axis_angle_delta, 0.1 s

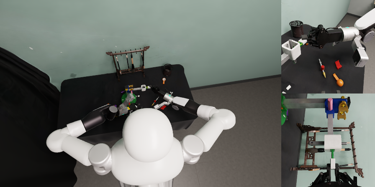R 524 -97 194, 66 75 2, 1 -3 100, 9. L 374 10 169, 32 -77 -55, -88 -46 14, 26. Camera -40 21 1267, 43 -2 -90, -10 -99 -2

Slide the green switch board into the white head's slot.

right position: 0.2 -0.2 0.2; rotation: 0.10 -0.69 -0.71 0.5; gripper: 0.0
left position: 0.0 0.0 0.0; gripper: 2.7
